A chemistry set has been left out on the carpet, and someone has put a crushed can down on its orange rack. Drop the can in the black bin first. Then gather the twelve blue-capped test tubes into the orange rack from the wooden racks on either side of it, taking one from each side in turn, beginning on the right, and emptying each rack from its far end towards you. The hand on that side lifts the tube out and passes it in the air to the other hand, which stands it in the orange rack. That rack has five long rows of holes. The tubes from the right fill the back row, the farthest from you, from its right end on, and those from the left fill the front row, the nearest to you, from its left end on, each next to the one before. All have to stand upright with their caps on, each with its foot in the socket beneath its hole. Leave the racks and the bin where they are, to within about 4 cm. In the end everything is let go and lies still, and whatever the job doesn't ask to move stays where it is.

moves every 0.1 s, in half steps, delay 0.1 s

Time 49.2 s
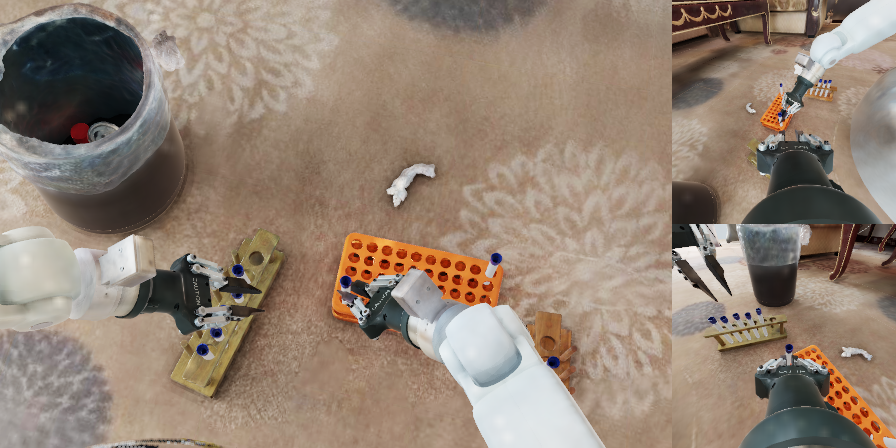C568 R503787340445571545565502576012e571691232 L480753329572568515519502402025e368636288

R503512501
R502516499
R502516499e504496513
R502510499e506494513
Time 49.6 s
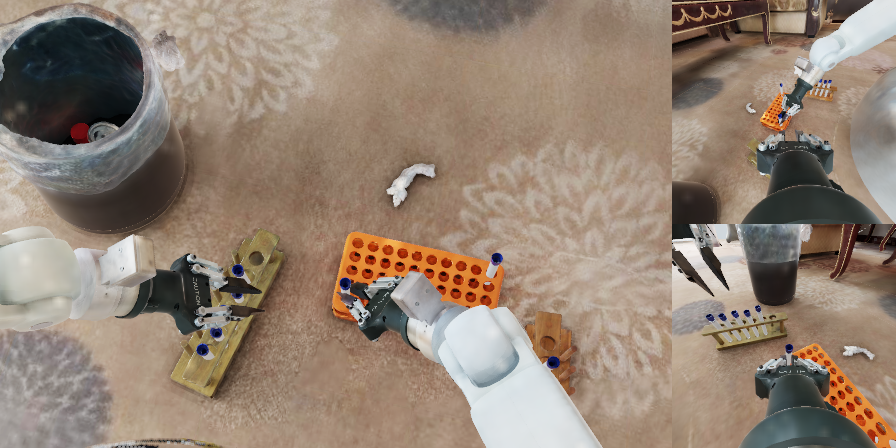C568 R503789340445571545565502576012e570691233 L480753329572568515519502402025e368636288

R504506499
R506504498
R505504496
R505504496
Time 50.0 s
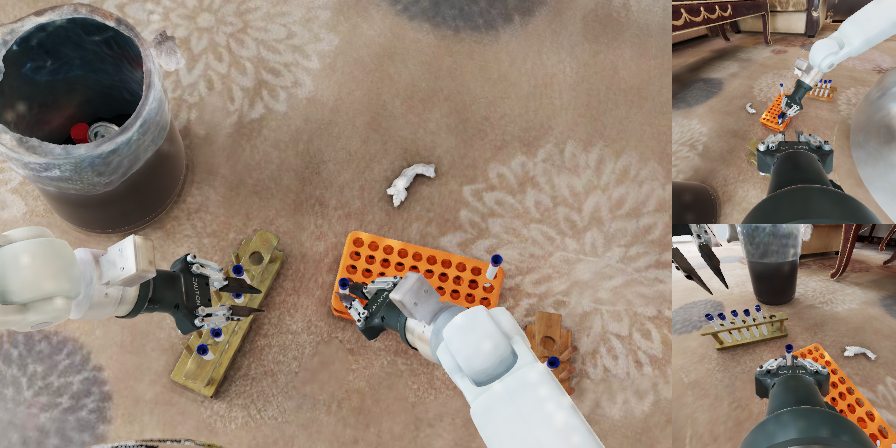C568 R502790340445571545565502576012e571690234 L480753329572568515519502402025e368636288

R505504496
R503504497
R503504497
R503502497
R503502497
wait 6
R500500500497500499514
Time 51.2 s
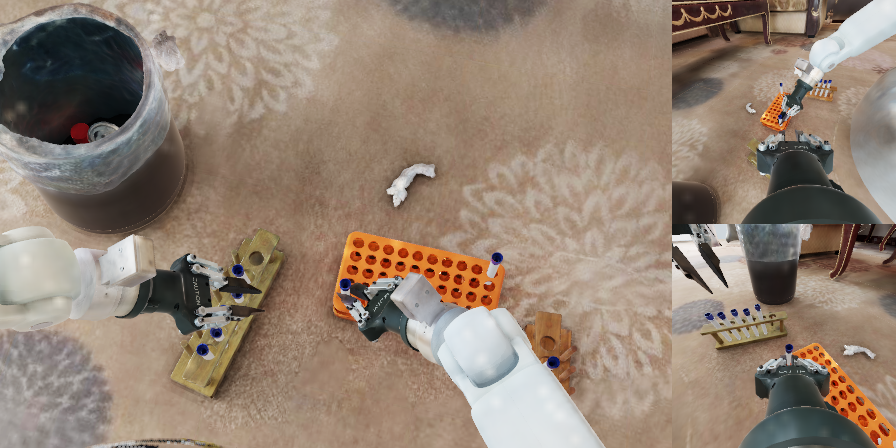C568 R503790340445571545565502576012e571690234 L480753329572568515519502402025e368636288

R500500500497500499514
R498498501500500500512
R495492504
R505482496
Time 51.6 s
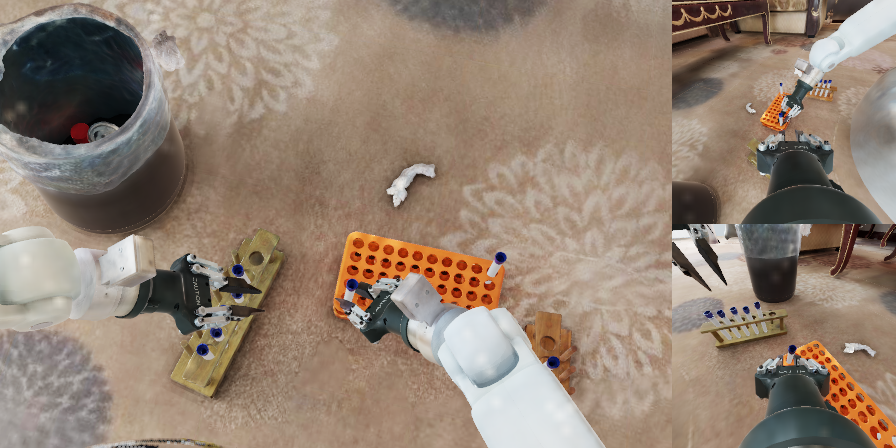C568 R503791339446572544565502576024e572690233 L480753329572568515519502402025e368636288

R513472489
R534448474499494496500e559480474
R546428460496488493500e578470468
R558414459496482489500
